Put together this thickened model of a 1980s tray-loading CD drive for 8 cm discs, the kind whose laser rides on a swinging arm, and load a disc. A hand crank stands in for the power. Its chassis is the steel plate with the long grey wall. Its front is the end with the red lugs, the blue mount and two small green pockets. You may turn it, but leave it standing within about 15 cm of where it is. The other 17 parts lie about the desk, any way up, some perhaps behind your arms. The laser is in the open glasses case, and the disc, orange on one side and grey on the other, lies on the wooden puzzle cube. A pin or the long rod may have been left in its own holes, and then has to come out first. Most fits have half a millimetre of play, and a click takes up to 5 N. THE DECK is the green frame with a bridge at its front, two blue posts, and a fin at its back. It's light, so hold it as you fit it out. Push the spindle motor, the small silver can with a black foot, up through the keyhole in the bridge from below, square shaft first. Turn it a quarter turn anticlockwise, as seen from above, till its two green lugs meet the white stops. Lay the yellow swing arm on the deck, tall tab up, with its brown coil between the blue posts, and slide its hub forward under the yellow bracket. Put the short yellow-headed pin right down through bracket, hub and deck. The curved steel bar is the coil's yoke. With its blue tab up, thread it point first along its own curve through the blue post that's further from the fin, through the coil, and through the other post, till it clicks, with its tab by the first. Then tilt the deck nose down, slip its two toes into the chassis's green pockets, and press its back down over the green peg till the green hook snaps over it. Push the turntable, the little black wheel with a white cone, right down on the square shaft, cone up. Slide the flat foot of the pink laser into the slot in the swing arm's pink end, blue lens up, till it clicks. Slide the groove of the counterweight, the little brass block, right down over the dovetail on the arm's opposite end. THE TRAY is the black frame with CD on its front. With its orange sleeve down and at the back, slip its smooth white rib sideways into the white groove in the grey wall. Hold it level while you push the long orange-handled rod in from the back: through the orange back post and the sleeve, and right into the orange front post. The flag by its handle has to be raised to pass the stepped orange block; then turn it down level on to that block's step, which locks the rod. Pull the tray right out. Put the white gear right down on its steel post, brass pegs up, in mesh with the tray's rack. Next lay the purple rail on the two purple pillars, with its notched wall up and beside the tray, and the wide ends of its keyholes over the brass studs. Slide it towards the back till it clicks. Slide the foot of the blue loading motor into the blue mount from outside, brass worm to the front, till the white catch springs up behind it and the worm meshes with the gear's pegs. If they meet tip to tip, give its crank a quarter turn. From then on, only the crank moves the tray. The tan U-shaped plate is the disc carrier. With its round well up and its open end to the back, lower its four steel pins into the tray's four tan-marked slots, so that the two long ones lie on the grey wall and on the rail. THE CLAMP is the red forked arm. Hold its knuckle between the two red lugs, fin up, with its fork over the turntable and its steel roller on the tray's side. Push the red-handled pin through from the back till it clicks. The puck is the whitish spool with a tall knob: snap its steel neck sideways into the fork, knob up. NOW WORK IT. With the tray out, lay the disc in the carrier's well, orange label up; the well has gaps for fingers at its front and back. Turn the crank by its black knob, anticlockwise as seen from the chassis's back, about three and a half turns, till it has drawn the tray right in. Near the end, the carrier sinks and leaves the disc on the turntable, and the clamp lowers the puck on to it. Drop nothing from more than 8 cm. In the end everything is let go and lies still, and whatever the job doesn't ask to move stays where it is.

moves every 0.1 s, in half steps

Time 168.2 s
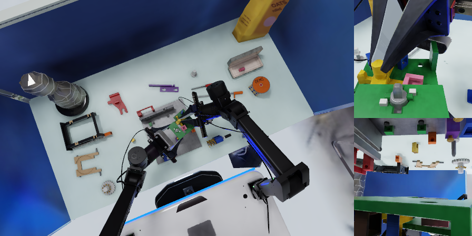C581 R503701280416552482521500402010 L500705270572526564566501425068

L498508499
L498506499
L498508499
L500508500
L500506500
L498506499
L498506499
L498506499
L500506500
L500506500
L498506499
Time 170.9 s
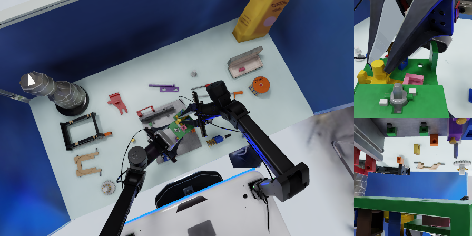C581 R503701281417552483521501402018 L500705270572526564567501425068

R500498496
R499498497
R497496497
R505492498
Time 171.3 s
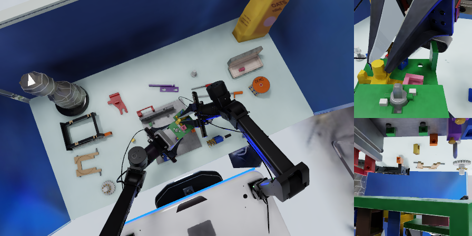C581 R503701280416552483521501402018 L500706270572527564567501425068

R513488501
R530478505
R544468509
R549466506503498499500
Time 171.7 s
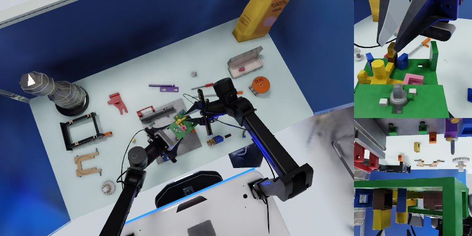C581 R509698282416552483520500402018 L500706270572526564566501425068

R548468504
R529480498
R510490495
R500494494
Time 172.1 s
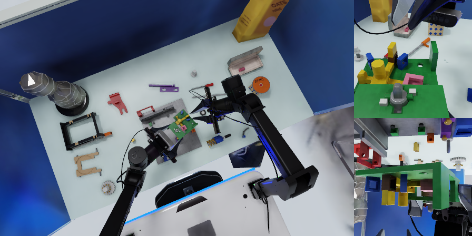C581 R513695283417553483520500402018 L500706270572526564566501425068

R500494496
R500494496
R499494497
R499496497
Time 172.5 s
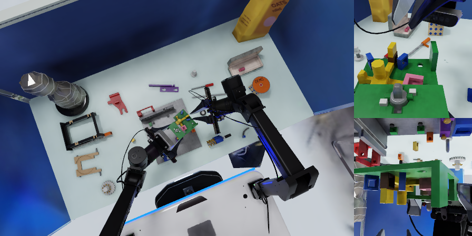C581 R513695283417553483520500402018 L500706270572526564566501425068

hold
hold
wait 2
R510496497503494497500
R517494496506490496500
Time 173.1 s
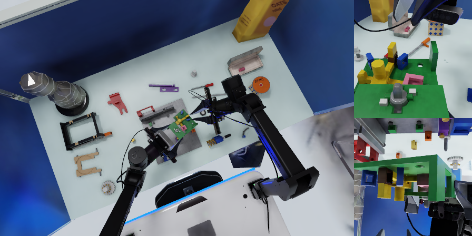C581 R514693282417553481523502403018 L500706270572526564566501425068

R533508492511480489500
R547524490515472484500
R557536486519466479500
R560540485521464478500
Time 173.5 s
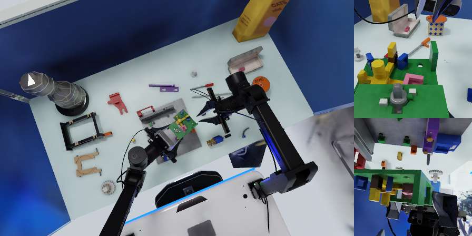C581 R521695280425561474539509409018 L500706270572526564566501425068

R560540483521462478500
R560540485521462478500
R560540485521462478500
R562540485521462478500
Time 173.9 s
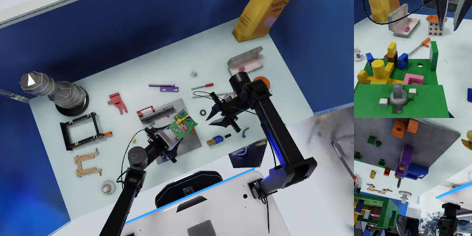C581 R531701277439572468560516422018 L500706270572526564566501425068

R563540486521462478500
R564540484519462478500
R564538484519462478500
R564534484521462478500
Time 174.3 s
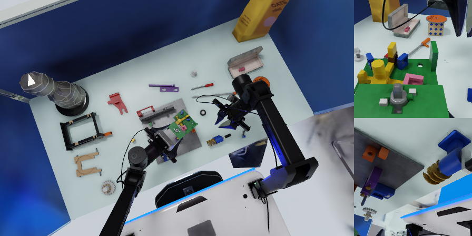C581 R541707275456583466578517440018 L500706270572526564566501425068

R565534487521462478500
R565536487522462476500
R565536489522462476500
R564534491521462478500
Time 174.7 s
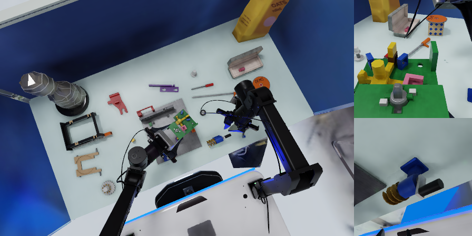C581 R550712272471590468590515459018 L500706270572526564566501425068

R563534492521462478500
R565534493521462478500
R565534493522462476500
R563532492521464478500
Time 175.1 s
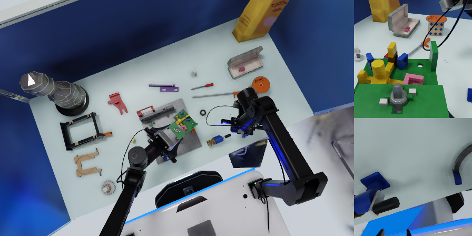C581 R561718269487596476598508483018 L500706270572526564566501425068

R544520498515476484500
R539518500514478486500
R537520497512478485500
R540518496512480485500
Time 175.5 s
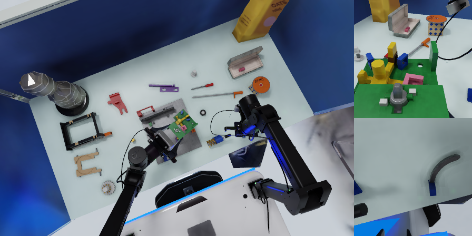C581 R568722268498599484600502500018 L500705270572526564566501425068

R532514500510484487500
R529512503509488488500
R525512501506488490500
R526510499506490490500
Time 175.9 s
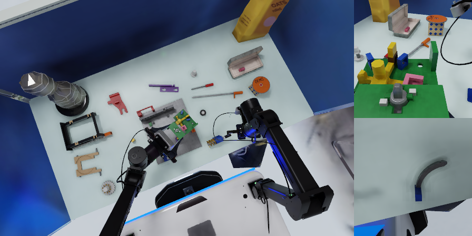C581 R571724267503599489600498508018 L500705270572526564566501425068

R524510499506490490500
R526510499506490490500
R523510501506492490500
R516506502504496491500
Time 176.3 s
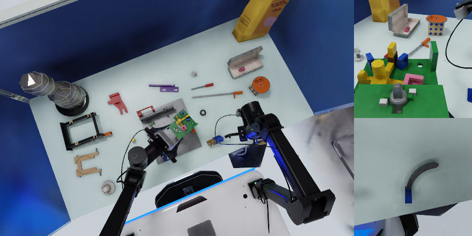C581 R574725267506600493599495513018 L500705270572526564566501425068

R512504502503498493500
R510502502
R510502502
R510502502
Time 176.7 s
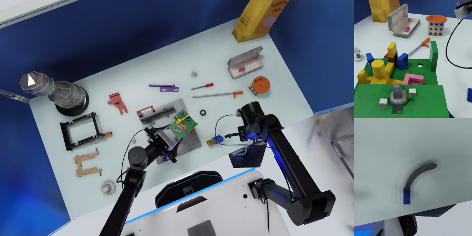C581 R574725267506600494599495514018 L500705270572526564566501425068

R510504502
R508502501
R504502500
hold
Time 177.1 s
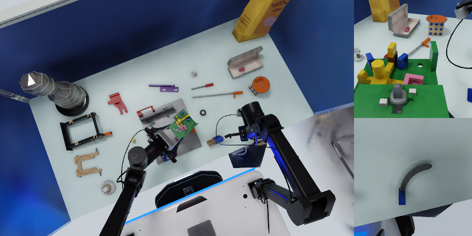C581 R575725267509599494599492514018 L500705270572526564566501425068

hold
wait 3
R503512499497498503500
R504524500496496505500
R504536500495494507500
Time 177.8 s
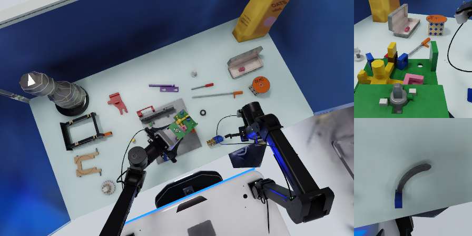C581 R576728266508599492599493515018 L500705270572526564566501425068

R500536500497494507500
R499528502498496506500
R497522503
R497520503
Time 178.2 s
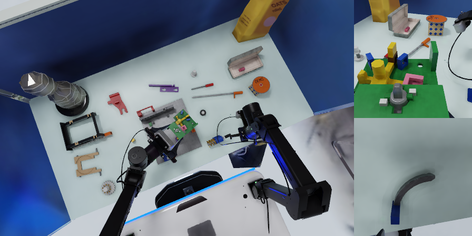C581 R577734266507599491598495518018 L500705270572526564566501425068

R497518501
R497514501500498504500
R496514500
R496516500
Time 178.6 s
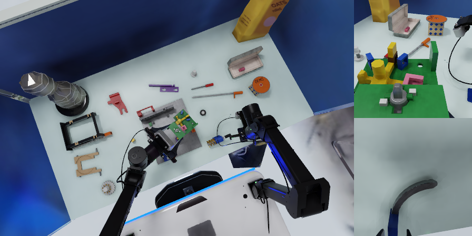C581 R577737266507599491598495518018 L500706270572526564566501425068

R496516500
R496508500
R496502500
R496500500501500503482
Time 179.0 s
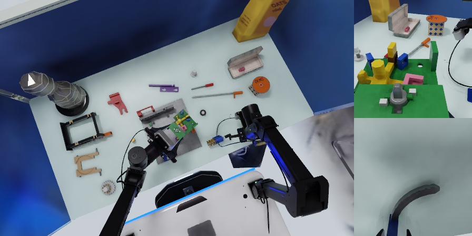C581 R577738266507599491598495518013 L500706270572526564566501425068

R496500500501500503482
R496500500501500503493
R497500501501500503493
R497500501501500503493
hold
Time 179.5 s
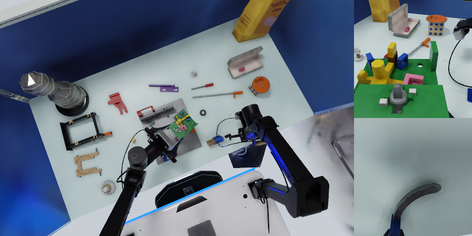C581 R577738266506599491598496518007 L500706270572526564566501425068

hold
hold
hold
R500486500 L510500487500494504490
R500470500 L516500474503490510490
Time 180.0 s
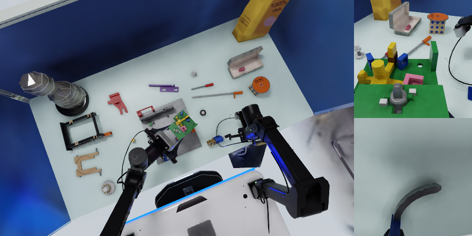C581 R577737266505600492598497518007 L501706268570528565568502426068

R495448502 L529494458509484516490
R490438505500502500493 L533492448514480520490
R473438513502502501493 L532494450515478523490
R459444518506504502493 L526494456514476520490
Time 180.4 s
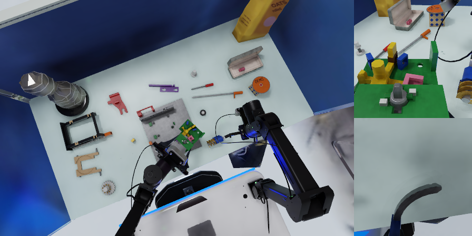C581 R573726269503600494598498519007 L508706258560532573573514434068

R461460517506504500493 L516492470511480515490
R457466516504506501493 L511492477510484513490
R450464517504506501493 L511492478510484513490
R443460521507506503493 L512492475510484513490
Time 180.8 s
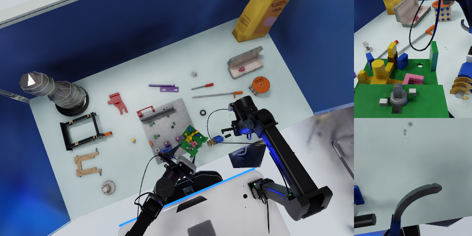C581 R563719273501600499598499518007 L512706252551532580577524441068

R440460515507508505493 L506492485507490509490
R439460513507508505493 L496494499505492504490
R440460511505506504493 L492496503
R440460505504506506493 L492496503
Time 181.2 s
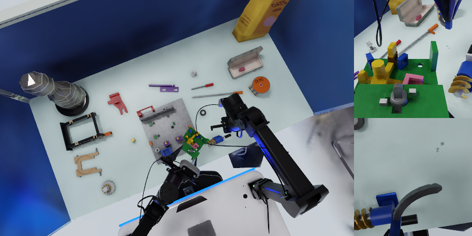C581 R552712276497600503599503516007 L513705251548532582578527444068

R438460499504508506493 L495496502
R439460498504508506493 L495496502
R438460495504506506493 L497494501
R439460491503506508493 L499496502
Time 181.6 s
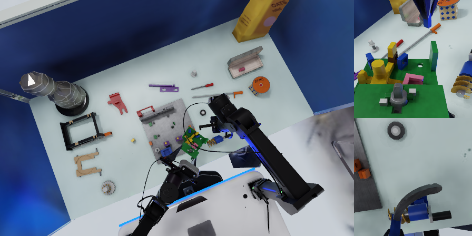C581 R538704275491599507599508514007 L512705251547532583579528445068

R440460489503506508493
R440460483503506508493
R442462479503506508493
R442462477501506509493
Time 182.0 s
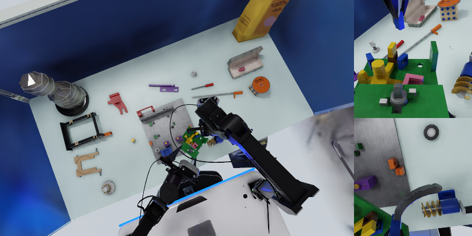C581 R526696272485598509598514513007 L512705251547531583579528445068

R443462476501508509493
R443462471501506509493
R444462467500506511493
R445468466498506510493
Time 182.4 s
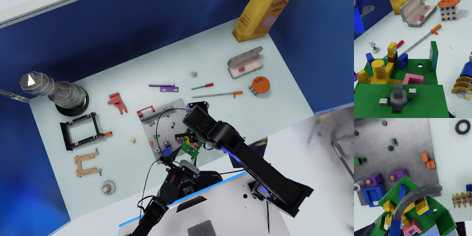C581 R516690267479597510597520512007 L512705251547531583579528445068

R448474463498506510493
R460484470499506508493
R473508481500506504493
R480524490500504504493
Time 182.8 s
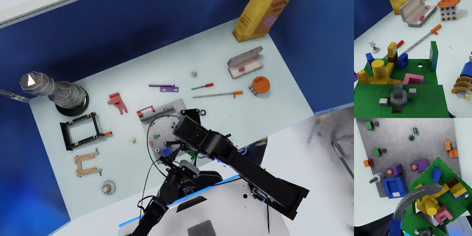C581 R507689260475596508596525510007 L512705251547531583579528445068

R483528493
R488510498502504505493
R493508502
R499510504
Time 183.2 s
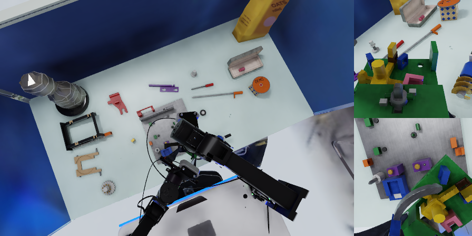C581 R506693259473596508596526509007 L512705251547531583579528445068

R498512506
R498510506
R499510504
R499510504
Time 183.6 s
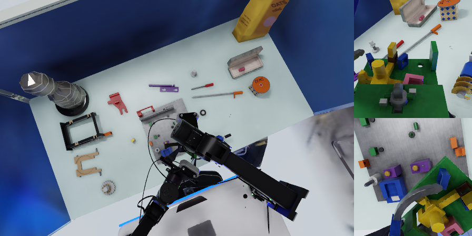C581 R506696259474596508596526509007 L512705251547531583579528445068

R498508506
R498502506
R499498504
R499494504
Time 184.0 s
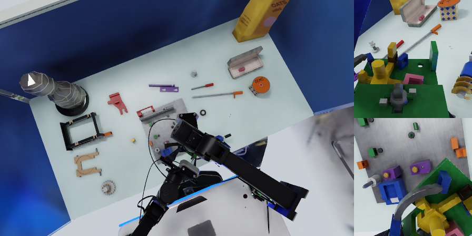C581 R506697259473596508596526509007 L512705251547531583579528445068

R499494504
R500494504
R499494504
R499496504
R500496504
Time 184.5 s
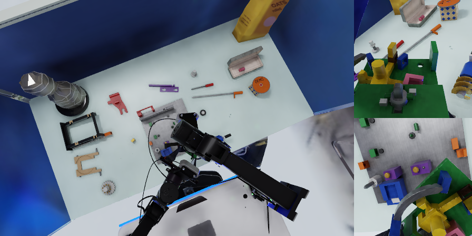C581 R506697259473596509596527508007 L512705251547531583579528445068

hold
hold
hold
hold
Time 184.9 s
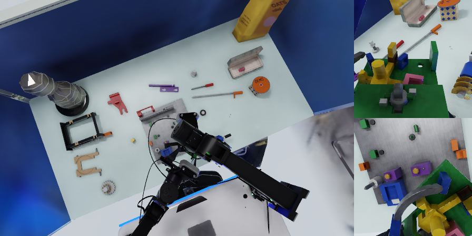C581 R506697259473596509596527508007 L512705251547531583579528445068

hold
R498506499498498499493
R496512499
R494516500494498498493
R492522499493498497493
R494516498494498498493
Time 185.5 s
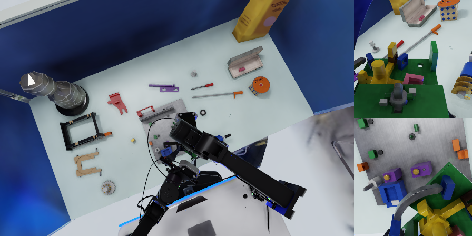C581 R505699260474596508596526508007 L512705251547531583579528445068

R497508497
R499506497
R499506497
R499506497
R499506497
R499504497
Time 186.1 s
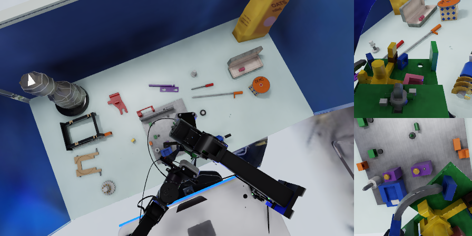C581 R505699260474596507596526508007 L512705251547531583579528445068

R499504497
hold
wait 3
R500502500
R500504500498498499493
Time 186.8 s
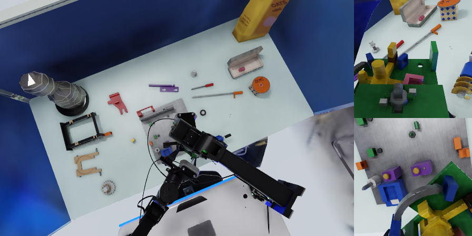C581 R505700259474596506596526509008 L512705251547531583579528445068

hold
hold
hold
hold
R501498503498510499493
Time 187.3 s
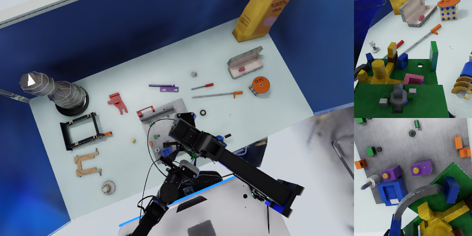C581 R504700259474596506596525509008 L512705251547531583579528445068

R500496504496518500493
R502498507495524502493
R503498508493526502493
R502498507493526502493
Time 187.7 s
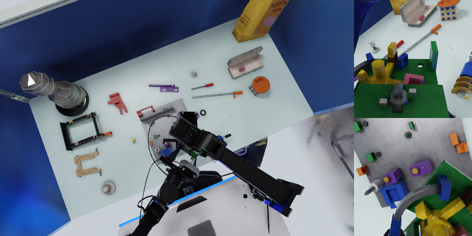C581 R505699260474596506596526496008 L512705251547531583579528445068

R502498507492526503493
R502500507492526503493
R502502507492526503493
R500502504496518500493
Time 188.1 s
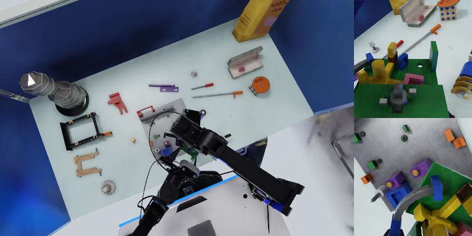C581 R505699262473596506594528481008 L512705251547532583579528445068

R499502502497508501493
hold
hold
hold
R500500500497510501493
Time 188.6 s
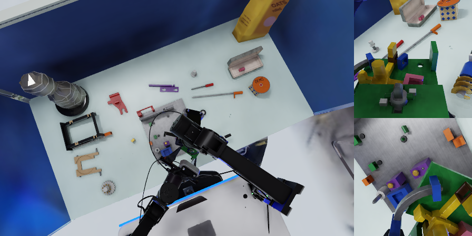C581 R505699262473596506594528479008 L512705251547532583579528445068

R501500503495518502493
R502500505493522502493
R504502506493522502493
R504500506493522502493
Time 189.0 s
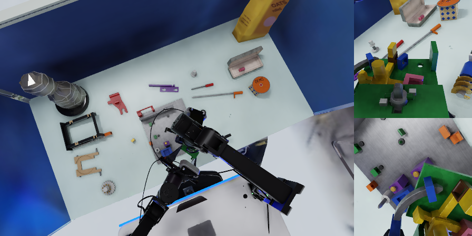C581 R505699263472596507590528466008 L512705251547532583579528445068

R502500505493522502493
R502500505493524502493
R502500505493524502493
R502502505492522503493
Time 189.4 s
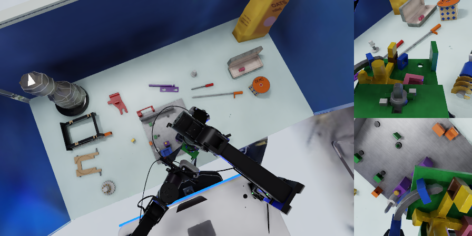C581 R505699264472596507584528454008 L512705251547532583579528445068

R503502503492522503493
R504500506493522502493
R505500504493524502493
R505500504493524502493
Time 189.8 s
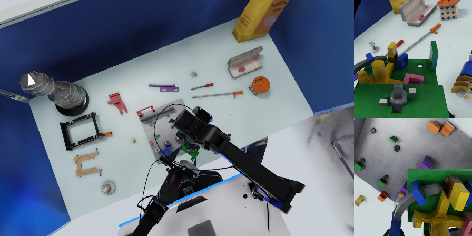C581 R506699266471596507576527441008 L512705251547532583579528445068

R505500504493522502493
R506500502496514500493
R504502500497508501493
hold
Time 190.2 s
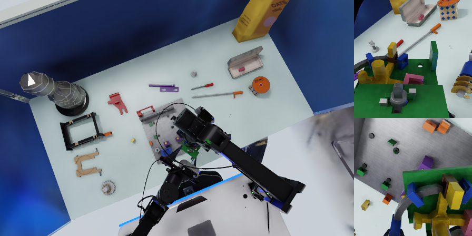C581 R506699266471595507571526434008 L512705251547532583579528445068

hold
R504500500496508499493
R506500502494516500493
R507500503493522502493
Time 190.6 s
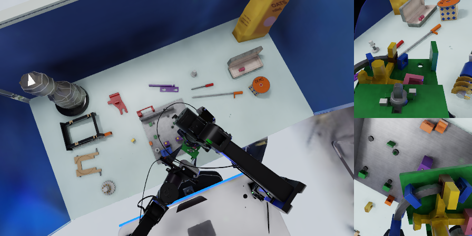C581 R506699267471595507566526430008 L512705251547531583579528445068

R506502502493522502493
R507502503493522502493
R507502503493524502493
R507502503493524502493
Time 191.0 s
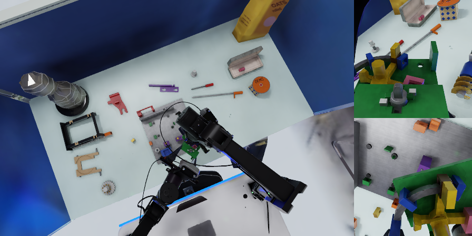C581 R507699268471595508556523420008 L512705251547532583579528445068

R507502503492524503493
R507502503492524503493
R507502503493524502493
R507502503493522502493
